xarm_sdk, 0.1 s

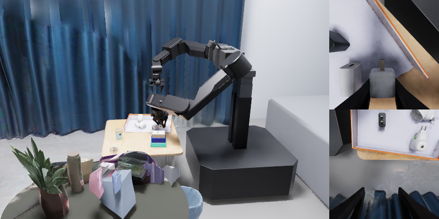R 402 -265 204, -1 0 -100, 100 -1 -1, 52. L 390 -46 44, -20 -22 -96, -70 71 -2, 34. Camera 575 1781 824, -10 -93 -34, -99 11 0
right.set_servo_cartesian([401.7, -264.6, 204.2, -179.6, 0.0, 89.7])
right.set_gripper_position(440)
left.set_servo_cartesian([389.8, -46.4, 44.2, -179.0, -16.9, -135.6])
left.set_gripper_position(292)

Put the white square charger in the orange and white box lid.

right.set_servo_cartesian([401.6, -264.6, 204.1, -179.6, 0.0, 89.7])
right.set_gripper_position(454)
left.set_servo_cartesian([382.6, -58.9, 37.3, -179.2, -19.5, -131.4])
left.set_gripper_position(0)
